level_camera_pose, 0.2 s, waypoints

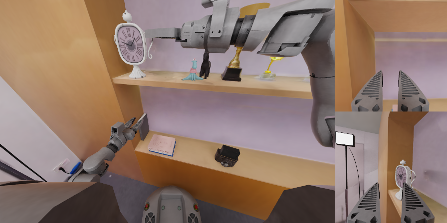R -37 -44 426, -84 -4 54, 54 -3 84, 78. L -214 417 527, 27 3 96, 96 0 -27, 54. Base. Camera 859, 0 55 83, 100 1 0
R491489356416496554554497584078 L446604382527503596596500473054 B500500500

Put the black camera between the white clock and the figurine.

R496500352417497555555495583080 L446604382527503596596500473056
